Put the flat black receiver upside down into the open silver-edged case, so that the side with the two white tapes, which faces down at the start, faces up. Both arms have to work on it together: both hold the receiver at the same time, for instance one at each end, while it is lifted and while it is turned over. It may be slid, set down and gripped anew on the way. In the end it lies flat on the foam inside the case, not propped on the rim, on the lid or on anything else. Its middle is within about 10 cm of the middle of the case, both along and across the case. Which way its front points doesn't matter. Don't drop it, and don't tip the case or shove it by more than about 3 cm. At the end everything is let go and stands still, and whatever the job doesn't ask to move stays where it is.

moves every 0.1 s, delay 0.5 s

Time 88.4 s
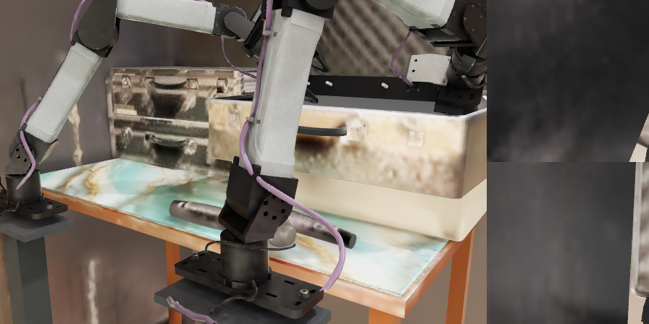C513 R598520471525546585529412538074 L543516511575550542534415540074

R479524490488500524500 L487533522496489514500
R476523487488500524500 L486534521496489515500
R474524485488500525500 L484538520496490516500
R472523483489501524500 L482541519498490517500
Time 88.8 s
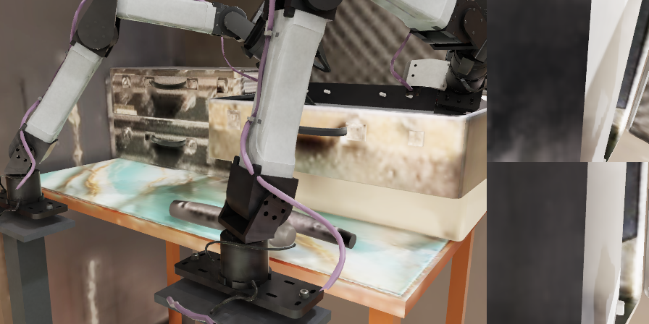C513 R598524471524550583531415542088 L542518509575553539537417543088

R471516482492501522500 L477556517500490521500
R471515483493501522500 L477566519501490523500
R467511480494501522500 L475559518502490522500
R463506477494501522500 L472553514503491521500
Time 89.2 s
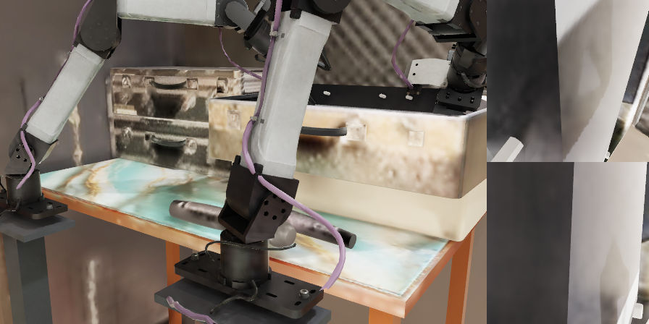C513 R598525470521557579536420548089 L542514507575557534539421548089

R460497473495501521500 L470543510504491519500
R457489471496501521500 L468532508505490517500
R457477471498501519500 L467514510507489514500
R458462477503499514500 L467502513509488512500
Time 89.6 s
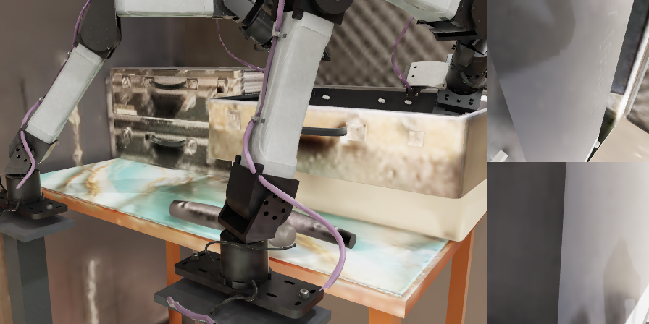C513 R597527469520561577537423552090 L541511506575558532539422549089

R460450478506499510500 L466501514510487512500
R462441476508500508500 L467501513511487512500
R462440474509500507500 L466504511512487512500
R459444473510500508500 L466506509512487512500
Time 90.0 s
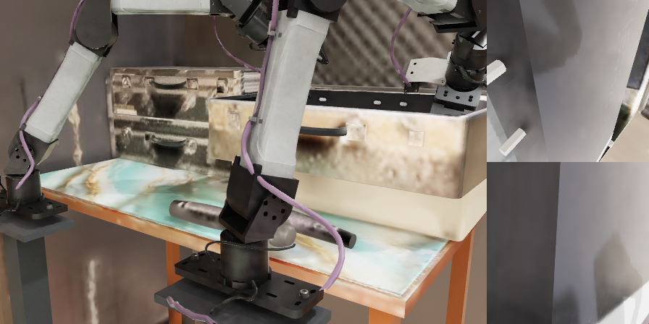C513 R594526464518565574541427554090 L538511501574561530543424549089

R456451473509499510500 L464508507512487513500
R451466473507498514500 L464511506513487514500
R448494471503498523500 L463515504514488514500
R449512468501499529500 L463517503514488515500
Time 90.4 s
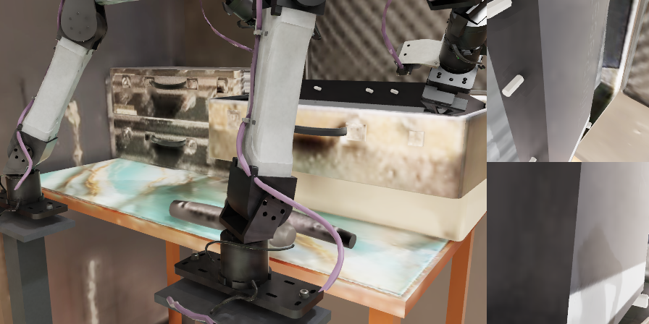C513 R588517458518565574542427554090 L533498495576557531540420545089

R456522477500499530500 L471527512513487516500
R462525487499498529500 L480536523511486516500
R468529496499498529500 L488545531510485517500
R472531497498498529500 L492548532509486517500
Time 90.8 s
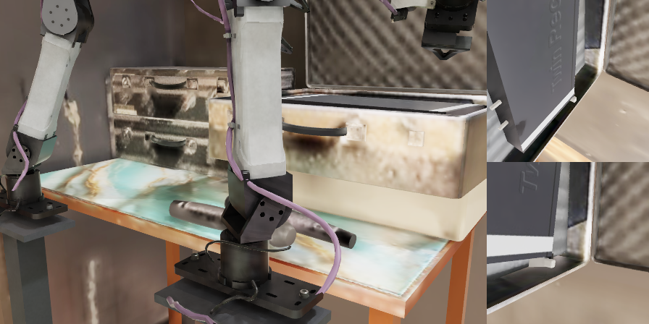C513 R583489450530549582527413542090 L525485486580551533537416540089

R474531497498499528500 L492547531509486517500
R475530497498499528500 L492546531509486517500
R476530497499499528500 L492546530509486517500
R476530497499499528500 L493545530508487516500
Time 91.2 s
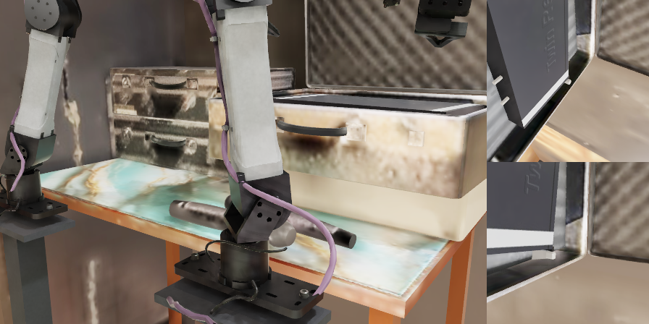C513 R579487444530549582528413541090 L520480480581548534536414537089

R476530498499499527500 L493545530508487516500
R476530498498499527500 L494545530508487516500
R476530498498499527500 L494545529508487516500
R477530497498500527500 L494545529508487516500
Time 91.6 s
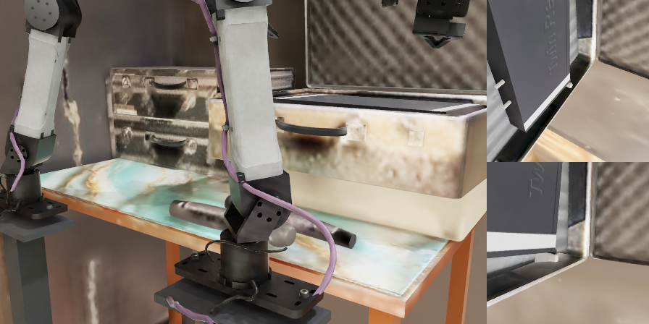C513 R578487444529549582529414541090 L519480481580549535536414537089

R477530497498500528500 L494545530508487516500
R477530497498500528500 L493545530508487516500
R477530497498500528500 L494545530508487516500
R477530497498500528500 L494545529508487516500
R477531497498500528500 L494545529508487516500
R478529497498500526500 L494545529508487516500
R479526497498500524500 L494545529508487516500
R479523496498500522500 L494545530508487516500
R479523496498500521500 L495542527508488515500
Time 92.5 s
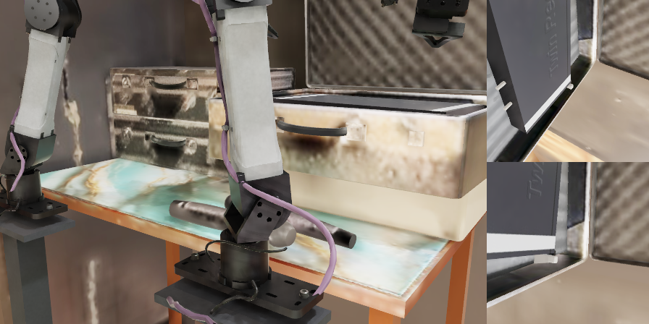C513 R578487444528549582529414541090 L519480481580549535536414537089

R480523497498500521500 L496534523507490512500
R480523497498500520500 L497525520506491509500
R480523497497500520500 L497522519506491508500
R480523496497500520500 L497521519506491507500
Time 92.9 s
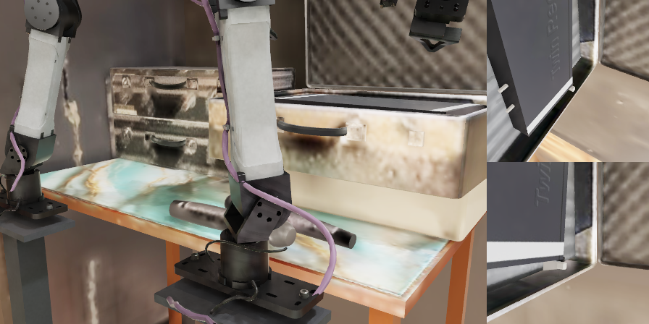C513 R577489444525550583533415541090 L519482481578550537538415536089

R480523496497500520500 L498521518506491507500
R481523496497500520500 L498521518505492507500
R480523496497500520500 L498520517505492507500
R481523496497500520500 L498520517505492507500
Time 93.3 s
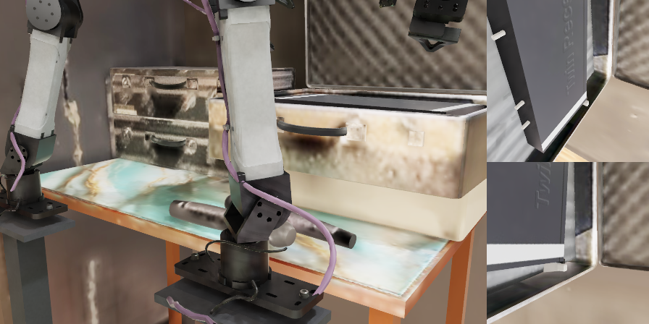C513 R577489444525550583534415541090 L518486483575554539541416536089

R481523496497500520500 L498520517505492507500
R480523496497500520500 L498520517505492507500
R480522496497500520500 L498519517505492507500
R481522496497500520500 L499518516505493506500
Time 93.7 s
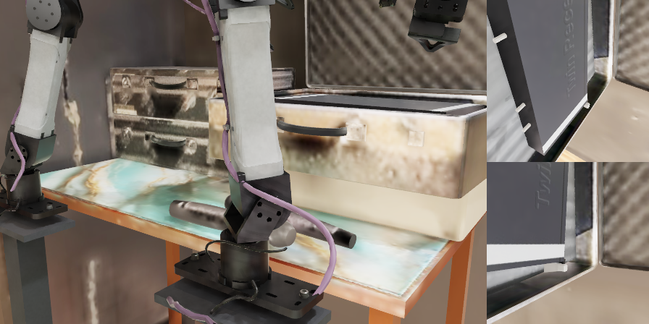C513 R577489444524550583534415541090 L518486483574554540542416536089

R481522496497500520500 L499513512504495504500
R481522497498500519500 L498508509503496503500
R481521497498500519500 L498505508503496502500
R480521497498500519500 L498504508503496501500
R481521496498500519500 L498504508503496502500
R481522496497500519500 L498504508503496502500
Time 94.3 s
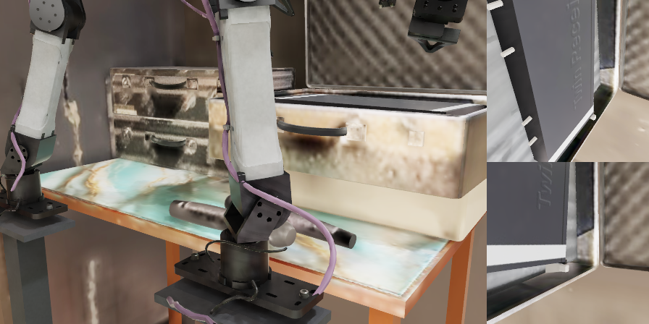C513 R577489444524550583535416541090 L518490486571556543544417536089

R481522497497500519500 L499503508503497501500
R500500500500500500500 L500500500500500500500
R500500500
R498502499
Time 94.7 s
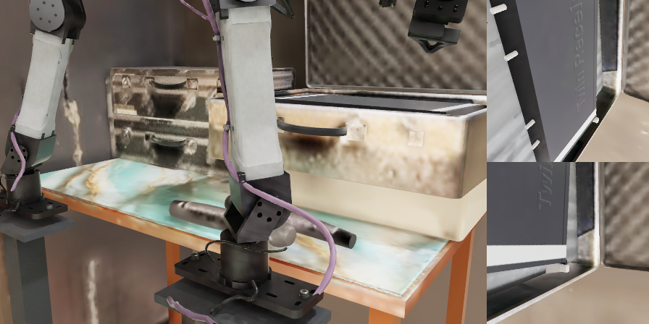C513 R577489444524550583535416541090 L518491486570556544544418535089

R491510498498500508500
R488514496497500511500
R486516496497500513500
R486517495497500513500
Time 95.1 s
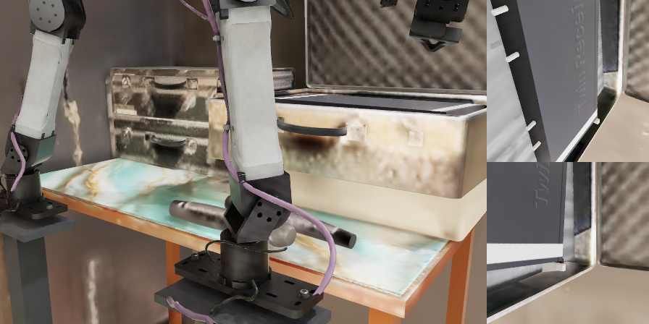C513 R579487445527547584529413540090 L518491486570557543544418536089

R486518496497500514500
R486518496497500514500
R485518496497500514500
R485518496497500514500
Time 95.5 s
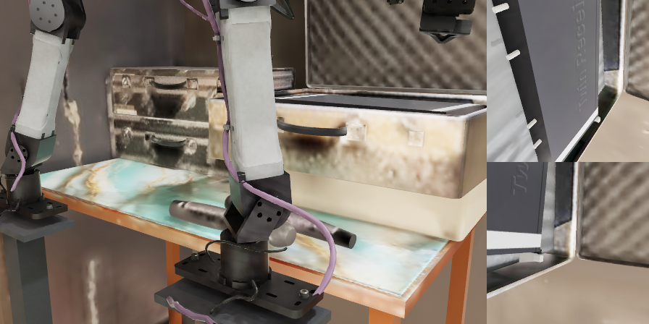C513 R581485445529545584524411539090 L518491485570557543544418536089

R485518496497500514500
R485518496497500514500
R485518496497500514500
R485518496497500514500
R486517497497500513500
R487515497498500512500
R488514498498500511500
R489514498498500511500
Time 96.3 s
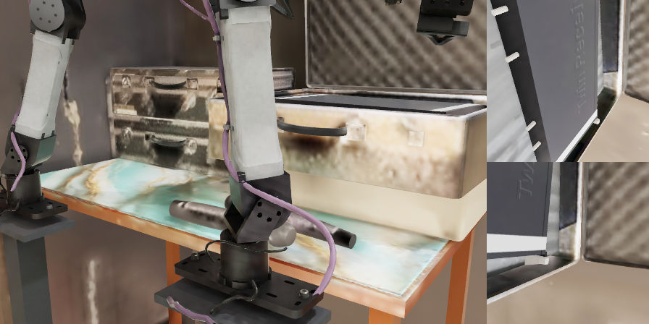C513 R580486445528546584527412540090 L518491486570556544544418535089

done
